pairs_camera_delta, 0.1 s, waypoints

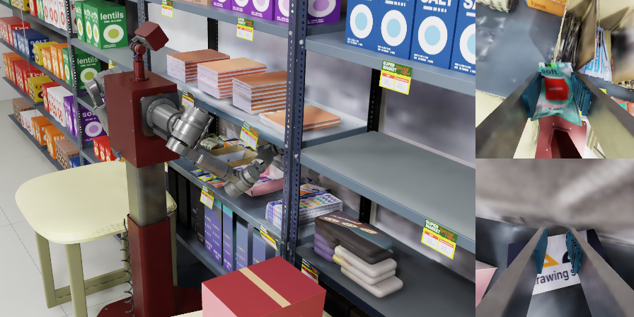R 318 88 2485, 51 44 73, 70 27 -66, 24. L -185 -18 2690, 48 57 66, 75 13 -65, 38. Camera 1091, 0 -92 -38

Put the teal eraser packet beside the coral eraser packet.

R: position x=+0 y=+0 z=+0 grip=-1 | L: position x=+49 y=+24 z=-55 rotation rx=-0.2 ry=+8.3 rz=+0.7 grip=-5
